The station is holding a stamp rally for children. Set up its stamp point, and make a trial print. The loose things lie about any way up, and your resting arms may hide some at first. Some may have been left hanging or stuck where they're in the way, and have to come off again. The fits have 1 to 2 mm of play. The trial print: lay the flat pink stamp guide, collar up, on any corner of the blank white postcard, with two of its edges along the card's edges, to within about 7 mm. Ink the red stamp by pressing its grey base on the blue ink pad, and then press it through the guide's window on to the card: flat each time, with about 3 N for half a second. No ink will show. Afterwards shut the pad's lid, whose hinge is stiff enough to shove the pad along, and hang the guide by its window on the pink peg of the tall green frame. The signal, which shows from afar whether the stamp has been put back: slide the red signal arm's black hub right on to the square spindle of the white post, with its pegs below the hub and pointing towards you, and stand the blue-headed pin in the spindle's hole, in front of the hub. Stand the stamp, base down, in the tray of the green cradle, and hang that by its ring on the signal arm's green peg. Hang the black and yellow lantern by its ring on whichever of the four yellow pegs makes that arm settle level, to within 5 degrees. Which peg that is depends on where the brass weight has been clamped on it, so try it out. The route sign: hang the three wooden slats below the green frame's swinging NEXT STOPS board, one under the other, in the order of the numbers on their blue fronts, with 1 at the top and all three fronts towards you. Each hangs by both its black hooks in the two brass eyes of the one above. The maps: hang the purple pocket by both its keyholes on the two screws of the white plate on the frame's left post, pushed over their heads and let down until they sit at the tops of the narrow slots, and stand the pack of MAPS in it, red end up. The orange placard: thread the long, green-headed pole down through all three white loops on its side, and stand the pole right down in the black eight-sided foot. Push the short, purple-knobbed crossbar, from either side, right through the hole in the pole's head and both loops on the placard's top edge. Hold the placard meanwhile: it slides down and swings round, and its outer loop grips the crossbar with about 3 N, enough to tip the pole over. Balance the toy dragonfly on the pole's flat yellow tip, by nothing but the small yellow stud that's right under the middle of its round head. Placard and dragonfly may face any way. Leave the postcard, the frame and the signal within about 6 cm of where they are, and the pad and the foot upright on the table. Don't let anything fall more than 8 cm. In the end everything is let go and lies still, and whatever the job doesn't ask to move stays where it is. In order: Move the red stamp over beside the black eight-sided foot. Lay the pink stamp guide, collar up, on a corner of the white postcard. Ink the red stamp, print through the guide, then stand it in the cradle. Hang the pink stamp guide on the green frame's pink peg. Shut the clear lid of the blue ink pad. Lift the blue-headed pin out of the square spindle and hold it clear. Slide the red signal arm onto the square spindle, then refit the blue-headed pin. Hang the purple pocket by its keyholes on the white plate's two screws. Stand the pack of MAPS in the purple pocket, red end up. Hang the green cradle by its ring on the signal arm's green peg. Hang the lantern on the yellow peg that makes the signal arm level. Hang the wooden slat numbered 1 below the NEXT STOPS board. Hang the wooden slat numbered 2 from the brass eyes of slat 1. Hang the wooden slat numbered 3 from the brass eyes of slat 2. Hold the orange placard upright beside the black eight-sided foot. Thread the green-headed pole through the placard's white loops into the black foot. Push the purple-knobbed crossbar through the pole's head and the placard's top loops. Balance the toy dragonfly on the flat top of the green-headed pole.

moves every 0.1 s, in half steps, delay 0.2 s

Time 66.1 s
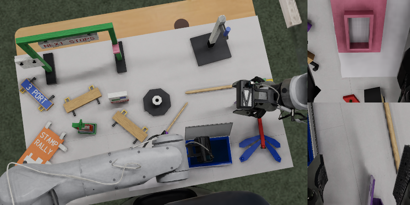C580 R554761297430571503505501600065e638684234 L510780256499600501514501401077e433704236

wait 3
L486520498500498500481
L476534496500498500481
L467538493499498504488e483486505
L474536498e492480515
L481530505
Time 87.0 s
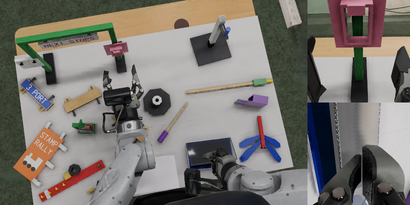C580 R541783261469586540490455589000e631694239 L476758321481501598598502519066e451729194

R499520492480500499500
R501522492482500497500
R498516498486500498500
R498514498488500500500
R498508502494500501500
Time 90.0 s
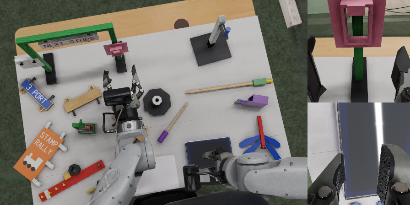C580 R541785256472595515489481598036e630693242 L476758321481501598598502519066e451729194

R499486506502500500510
hold
hold
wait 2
R507476535498510510511
R509454570497518518511
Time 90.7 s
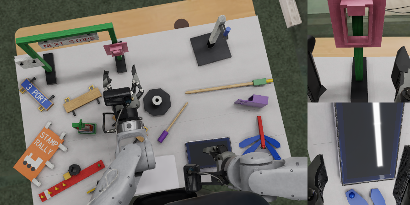C580 R541779256472595515489481598065e632690241 L476758321481501598598502519066e451729194

R517442598501522518507
R519440598501520516500
R519440598500518514500
R517440598500518514500
R517440600502518514500
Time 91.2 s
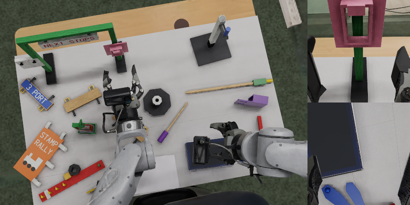C580 R543767273461591517506484599076e637681238 L476758321481501598598502519066e451729194

R517442598502516514500
R517440596502516514500
R517440596500516512500
R515440596500516512500
R513440595502514514500e492506513
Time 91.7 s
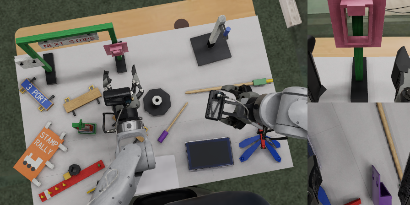C580 R546753295452585522521487597076e639677238 L476758321481501598598502519066e451729194

R512440593500514514500e490510515
R512444591497516516500
R510442591499518516500
R512440593499518516500
R510438591499520520500
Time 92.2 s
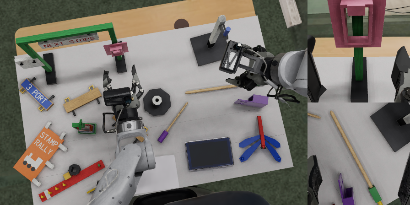C580 R550738318445579527536493593076e636677242 L476758321481501598598502519066e451729194

R510438593499522522500
R505464556500512512500
R499488520
R496500499
hold
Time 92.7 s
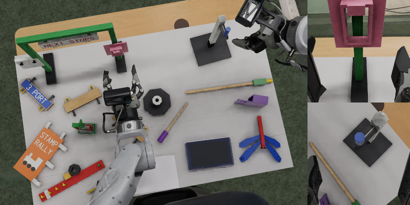C580 R553726337440572535550499587076e633677247 L476758321481501598598502519066e451729194

hold
R494524501500500502460
R491544503500502502460
R492550497500500502473
R488536502500500502493
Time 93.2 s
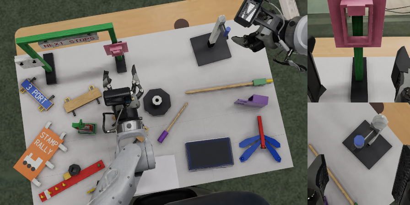C580 R552728337439571536549499587053e633678247 L476758321481501598598502519066e451729194

R485526506
R483518507
R485514506
R487512506
R489512504
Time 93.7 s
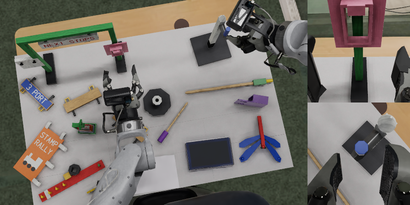C580 R549736338439571536550499587037e630681249 L476758321481501598598502519066e451729194

R491510505
R491510505
R489510504
R492508501
R496506499
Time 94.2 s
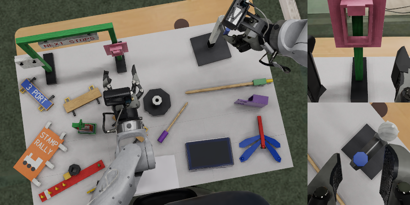C580 R547738339439571536550499587037e629682251 L476758321481501598598502519066e451729194

hold
hold
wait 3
R500500500500500500463
R500500500500500500463
R500500500500500500478
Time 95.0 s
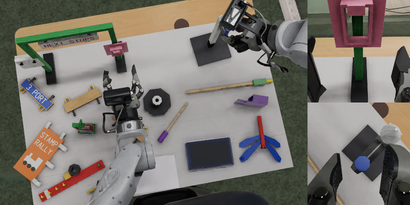C580 R546739340439570536550499587030e628682251 L476758321481501598598502519066e451729194

R500500500500500500489
R500500500500500500489
R500500500500500500489
R500492500
R500484500
R498478500
R500474500
R500476500
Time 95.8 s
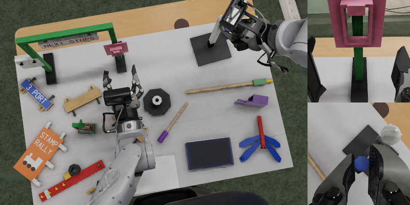C580 R546738339439571535550500587012e628682251 L476758321481501598598502519066e451729194

R500478500
R500468500
R500458500
R500468502
R502486502
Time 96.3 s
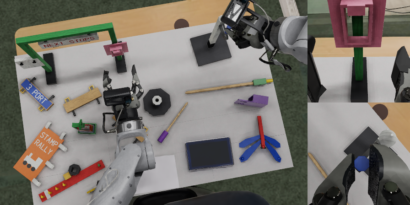C580 R546732339439571535550500587012e629681251 L476758321481501598598502519066e451729194

R502496500
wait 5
R524500504 L481492481495508503510
R545500507 L462484460491514505510
R561502514 L444484447491516507507
R559502513 L448484445489518506500
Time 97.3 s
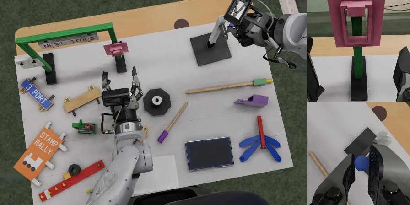C580 R547729339438571535549500587012e630679251 L476757320483503599599502517069e449729192

R559502511 L448484447489516506500
R559502511 L445482449491516507500
R537502508 L448484447489518506500
R514502504 L446486447489518508500
L446486447489518508500e429440450
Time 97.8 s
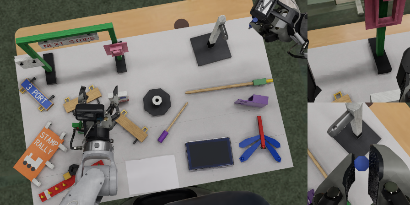C580 R562729342439571535549499587012e633677247 L462753305500513599600507499076e424720177

L446490445487520508500e433434453
L444492445487518508500
L446494445489518508500
L450496444489522508500
L449500441486522510500
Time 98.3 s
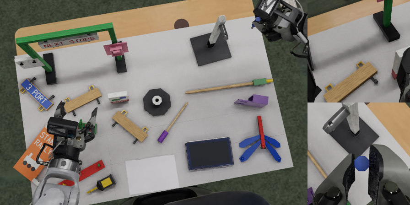C580 R563729342439571536550499587012e633677247 L451750293514523596598511483076e407706167

L452500448486520510500
L458504447484522510500
L456508442484524510500
L463510452487520508500
L465518450484522510500
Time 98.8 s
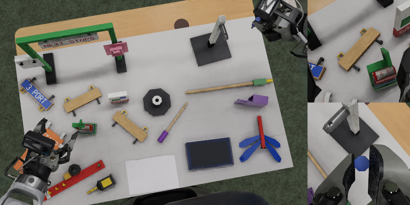C580 R563729342439571536550499587012e633677247 L439750280530535589592513464076e393683165

L467524442482528509500
L472520459489520508500
L478528458486520510500
L480536446482528509500
L481548442480532511500
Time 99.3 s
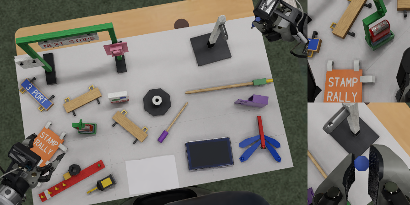C580 R563729342439571536550499587012e633677247 L431754266545548575581513443076e385661175

L486554447480530511500
L492530476489514506500
L501532484491512505500
L510544475489520506500
L506538485493514505500
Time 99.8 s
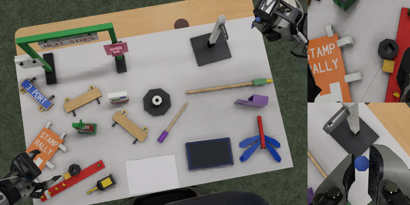C580 R563729342439571536550499587012e633677247 L429765254556562554564508424076e386662174

L509528495495510503500
L511528494493510503500
L511526494494508501500
L509520497496506501500
L509516497498504502500
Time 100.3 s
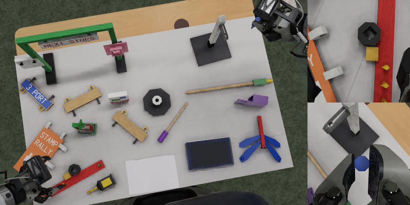C580 R563729342439571536550499587012e633677247 L432774249560569541553504415076e389674168

L509512497498504500500
L507514495498504500500
L505514497498504502500
L507512495
L507510497498504500500
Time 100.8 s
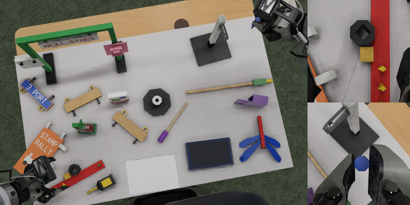C580 R563729342439571536550499587012e633677247 L434778248561570537550503413076e390679168

L504508499
L502502502
hold
hold
hold
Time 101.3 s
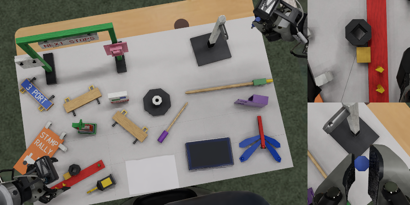C580 R563729342439571536550499587012e633677247 L434780247561571534547502412076e391682168

L508522503500498500480
L512542504500498500480
L512540502498498498488
L513528508
L517520511
L517516509
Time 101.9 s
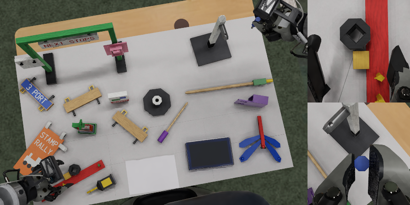C580 R563729342439571536550499587012e633677247 L436786247561571534548501412057e394687168

L513514508
L509512506
L509510506e498504510
L508508503e496500510
L505508505
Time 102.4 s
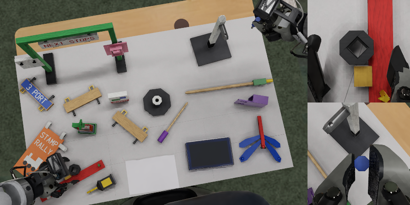C580 R563729342439571536550499587012e633677247 L440790250561571535548501413057e396693169

L501510506
L503506505
L504502501
hold
hold
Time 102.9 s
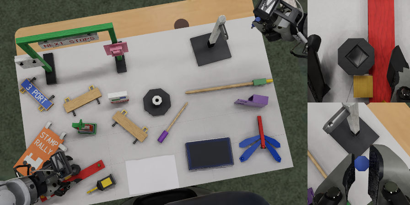C580 R563729342439571536550499587012e633677247 L441792250561571534548501412057e396694171

hold
L500500500500500500460
L500500500500500500460
L500500500500500500468
L500500500500500500480
L500500500500500500480
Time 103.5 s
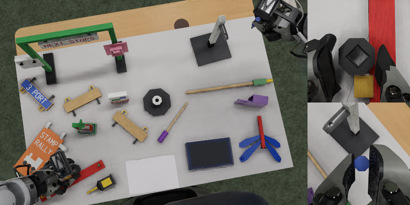C580 R563729342439571536550499587012e633677247 L441792250561571534548501412033e396694171

L500500500500500500480
R490488498487508504490 L500492500
R480474497477514506490 L500484500
R470460499476514508490 L498464502
R465454501476516508490 L492452501
R472464500479514507490 L513448510
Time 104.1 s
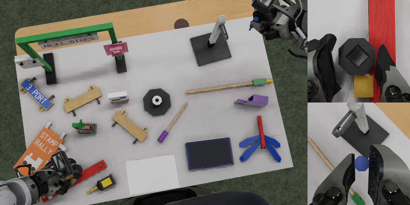C580 R561727341439573531555511583012e632677249 L442790250562571534549500413033e396693170

R476470500483510505490 L534450517
R482476499483510503490 L547446524
R488482500491506503490 L524468514
R496492501 L526470516
L535462522
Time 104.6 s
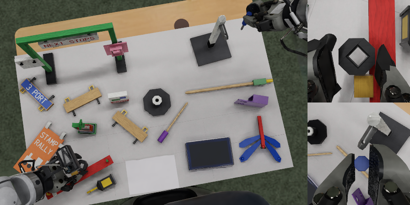C580 R555720341438575525563527573012e628676253 L449779253561571534549500413033e393688170

L550448530
L529468519
L533470521
L544466527
L559454534
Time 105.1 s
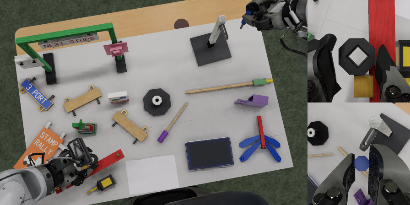C580 R554719341438574525563528572012e628676254 L458770258561572534548500412033e393689171

L537470520
L537472522
L546470528
L563458536
L539474522
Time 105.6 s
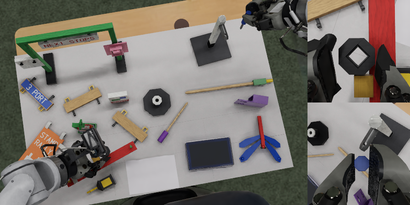C580 R554719341438574525563528572012e628676254 L468763264560572534549500413033e396694175

L539474524508502501490
L546474530510500504490
L563462536512502502490
L539476522508502501490
L541476525514502502490
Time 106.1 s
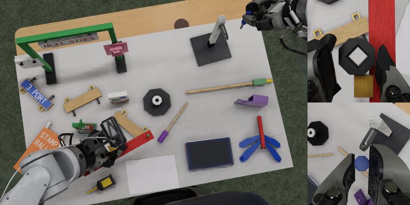C580 R554719341438574525563528572012e628676254 L480756271559572537548505413033e400702180

L548478532519502507490
L565468537521504505490
L541478523514504502490
L541480523514504504490
L547482534519502507490
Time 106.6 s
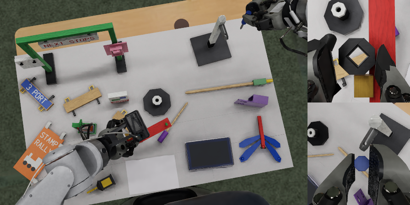C580 R554719341438574525563528572012e628676254 L491751278557569545546519413033e407710186

L565474539521504505490
L539484522514502504490
L539484524514502504490
L547486536519502507490
L562480540523504508490
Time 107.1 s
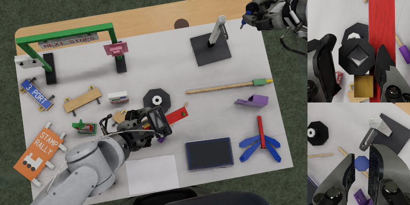C580 R554719341438574525563528572012e628676254 L502747284555565553543533416033e414715192

L539488522514504504490
L539488524514504504490e533514519
L547488538521502507490e542516527
L563484538523504508490
L560488540523504508490
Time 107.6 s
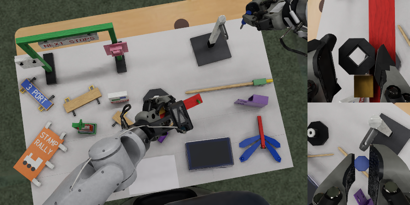C580 R554719341438574525563528572012e628676254 L513743293551559563538550422033e423719200

L560490544525504508490
L553492539523504510490
L553494539523504510490
L556492543527504510490
L547496534521504509490
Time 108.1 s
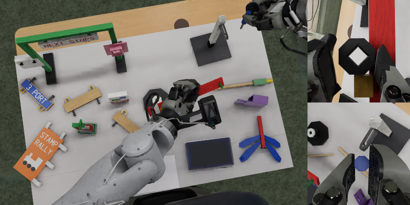C580 R554719341438574525563528572012e628676254 L527741303549548573531569434033e434721210

L545498535523506510490
L549498546531506511490
L535502532521504507490
L534504530521504509490
L540504543530504513490
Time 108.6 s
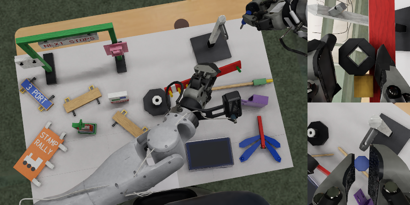C580 R554719341438574525563528572012e628676254 L540740313548534581522584451033e442720218

L530504527519504509490
L522508526519502509490
L525506532527504510490
L523510524521504509490
L515508523519502509490
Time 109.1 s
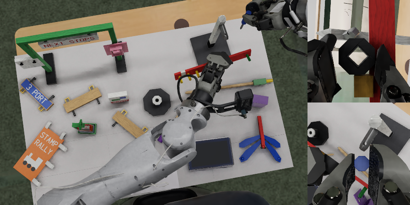C580 R554719341438574525563528572012e628676254 L546740321548522585515593467033e449718224

L513506522521502509490
L511508518519504509490
L508508513513504506490
L504506513512502504490
L502504512514502504490
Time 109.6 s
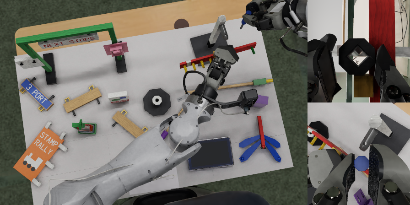C580 R554719341438574525563528572012e628676254 L551743326550509586506599486033e456716228

L502506512515502506490
L502508512515502506490
L502508511513502506490
L501504506507502505490
hold
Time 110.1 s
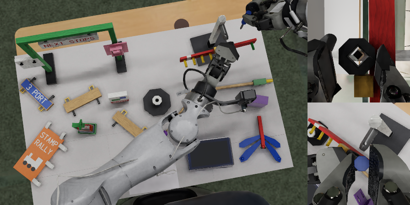C580 R554719341438574525563528572012e628676254 L551744329551500586501600499033e460715230

hold
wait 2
L499500504500496500490
L501502508500494500490
L501502508
L497500508
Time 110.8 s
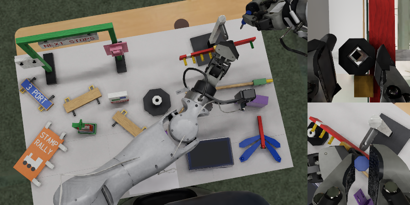C580 R554719341438574525563528572012e628676254 L551745330550500587499600501033e461714230

L497498506
L499498504
hold
hold
hold
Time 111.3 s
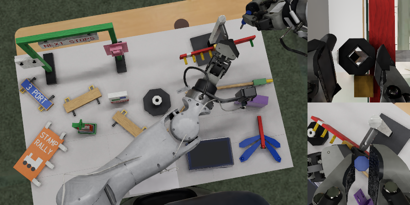C580 R554719341438574525563528572012e628676254 L551745331549500587499600501033e463714230

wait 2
L500498502
L497498504
L497498506
L496500510
L496500512
L496500512
L497500508
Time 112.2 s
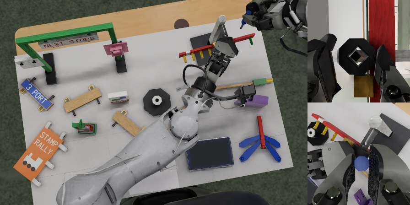C580 R554719341438574525563528572012e628676254 L551745333549500587500600501033e463713231

hold
hold
hold
L497500508
L496500515
L495500519
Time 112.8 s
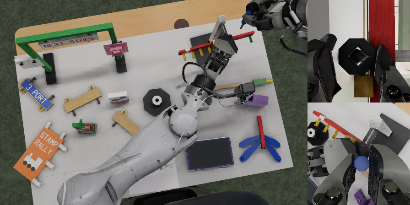C580 R554719341438574525563528572012e628676254 L551745334549499587500600501033e464713232

L493500521
L496500514
L496500512
L496500514
L496500514
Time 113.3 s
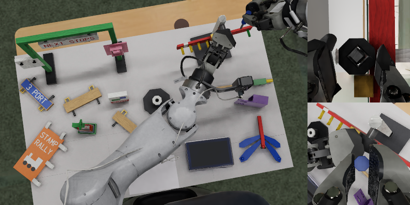C580 R554719341438574525563528572012e628676254 L549744338549499587500600501033e465711233

L496500514
L496500514
L496500514
L496500510
L497500504501500494490
